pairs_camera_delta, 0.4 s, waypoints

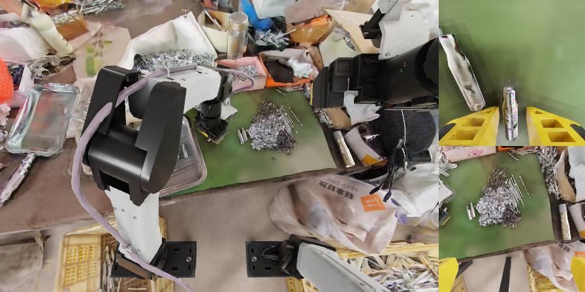R 227 -87 315, 2 -5 100, 100 1 -2, 94. L -26 -34 613, -2 47 88, 77 58 -28, 23. Camera 550, 0 -44 -90

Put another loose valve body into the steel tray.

R: position x=+0 y=+0 z=+0 rotation rx=+0.1 ry=+0.0 rz=+0.0 | L: position x=+1 y=+0 z=+2 rotation rx=+0.0 ry=-0.5 rz=-0.9 grip=-5
